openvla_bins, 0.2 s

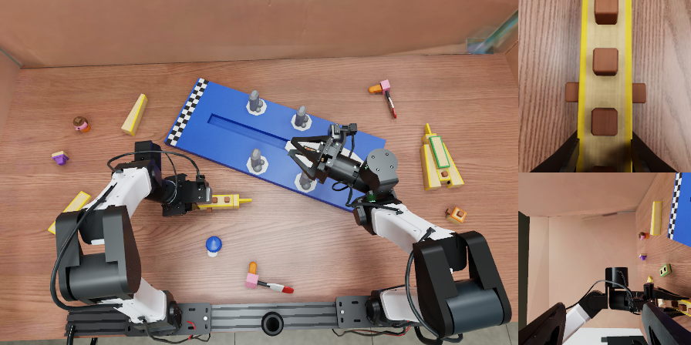R 80 -54 747, -90 -41 18, 2 37 93, 57. L -170 80 905, 47 27 84, 5 94 -33, 31. Camera 909, 0 -36 -93

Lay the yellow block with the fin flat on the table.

128 128 128 128 128 128 157 130 130 131 128 129 130 48
